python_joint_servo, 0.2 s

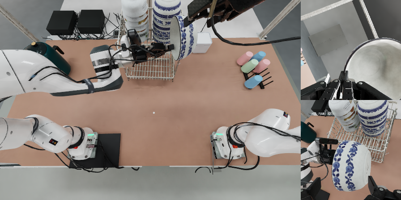R joints 45 -28 8 -99 0 105 39, 280 -117 688, 38 41 -83, 33 -90 -30, 89. L joints -28 -7 -22 -128 -136 124 74, 347 -71 533, 7 -98 19, -41 15 90, 5. Camera -55 18 936, 36 1 -93, -1 -100 -2
right.servo_j([0.794, -0.483, 0.131, -1.719, 0.009, 1.839, 0.676])
right.gripper.move(0.089)
left.servo_j([-0.489, -0.120, -0.376, -2.240, -2.381, 2.160, 1.294])
left.gripper.move(0.005)

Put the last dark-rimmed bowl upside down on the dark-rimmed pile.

right.servo_j([0.794, -0.477, 0.132, -1.711, 0.008, 1.836, 0.677])
right.gripper.move(0.090)
left.servo_j([-0.490, -0.117, -0.378, -2.234, -2.383, 2.172, 1.295])
left.gripper.move(0.000)
